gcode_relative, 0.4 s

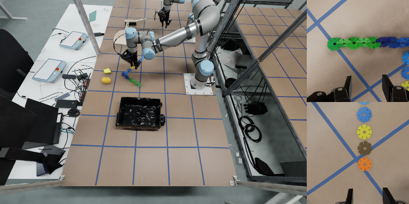R 319 -270 175, 0 0 -100, 82 -58 0, 43. L 596 333 175, 0 0 -100, 82 -57 0, 44. Camera 460 1130 1018, -3 -48 -88, -100 -1 5

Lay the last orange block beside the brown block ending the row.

M2
